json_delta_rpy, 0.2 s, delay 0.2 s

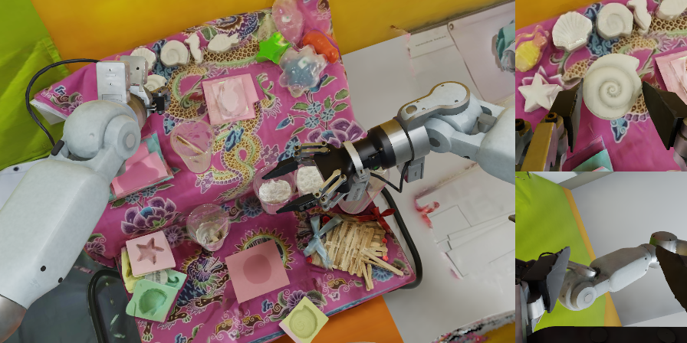R 403 -53 312, 0 99 -17, -94 6 34, 70. L 722 74 218, 65 -28 -71, -41 -91 0, 48. Camera 136 75 1062, 38 -14 -91, -35 -94 0

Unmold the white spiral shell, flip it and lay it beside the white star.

{"left": {"position": {"x": 7.6, "y": -1.7, "z": -17.6}, "rotation": {"roll": 0.1, "pitch": -0.1, "yaw": 0.1}, "grip": 0.41}}
